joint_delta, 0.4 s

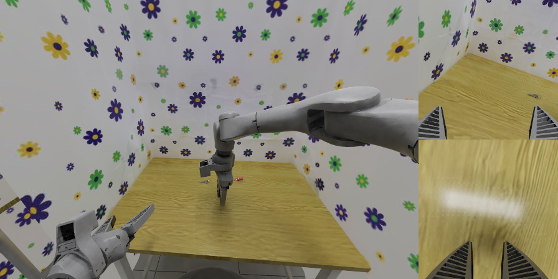R joints 25 -16 -111 -83 33 -52 59, 380 -28 54, 0 0 -100, 99 15 0, 42. L joints 141 -17 -10 -168 -16 32 -10, 209 266 169, 92 2 -38, 13 -95 28, 119. Base. Camera -122 22 594, 90 1 -44, 1 -100 1

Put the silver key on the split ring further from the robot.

R500500500500500500500501 L500500500500500500500499 B518505502
